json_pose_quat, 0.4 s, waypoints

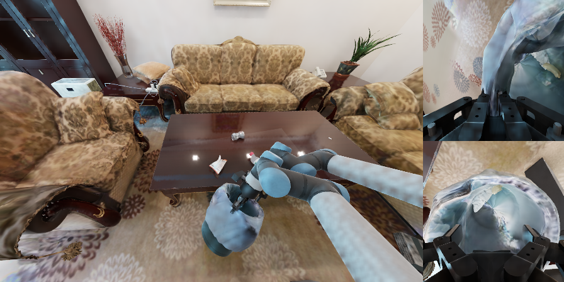R 446 195 631, -41 48 -77, -76 -65 0, 84. L 359 294 677, -41 48 -77, 49 -60 -63, 6. Camera 208 405 1285, 69 -4 -72, -5 -100 1
{"right": {"position": [0.446, 0.195, 0.631], "rotation": [0.140, -0.856, 0.394, 0.305], "gripper": 0.084}, "left": {"position": [0.359, 0.294, 0.677], "rotation": [0.315, -0.886, -0.321, 0.116], "gripper": 0.006}}

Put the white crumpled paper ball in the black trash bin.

{"right": {"position": [0.524, 0.074, 0.608], "rotation": [0.104, -0.858, 0.463, 0.199], "gripper": 0.085}, "left": {"position": [0.359, 0.294, 0.676], "rotation": [0.316, -0.885, -0.320, 0.116], "gripper": 0.000}}
